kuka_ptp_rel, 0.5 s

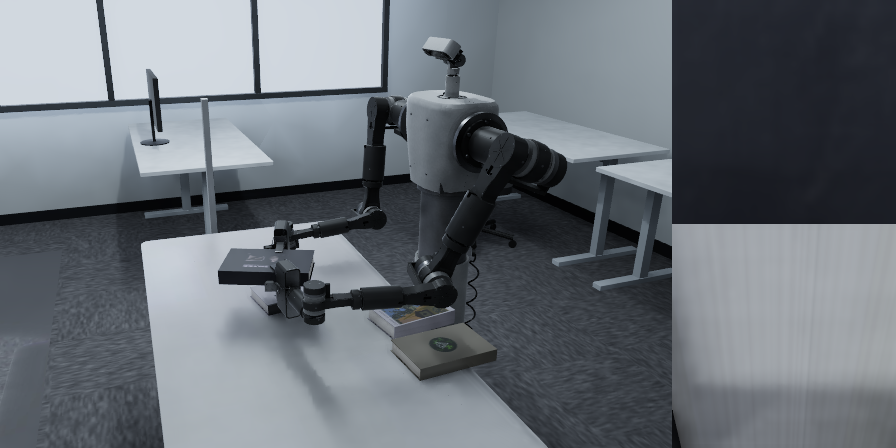R joints -85 95 95 -80 86 75 -6, 543 -60 165, 33 95 -1, -1 -1 -100, 44. L joints -112 -100 97 -67 -83 74 -1, 588 55 164, 11 -99 0, 0 0 100, 44. Camera 985 1678 929, -32 -88 -34, -94 34 0

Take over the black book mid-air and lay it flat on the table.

R: PTP_REL {A1 0.00, A2 0.06, A3 0.06, A4 0.23, A5 0.33, A6 0.06, A7 -0.11}
R: GRIP(64.3)
L: PTP_REL {A1 0.02, A2 -0.01, A3 0.02, A4 -0.21, A5 0.07, A6 0.01, A7 -0.24}
L: GRIP(0.0)
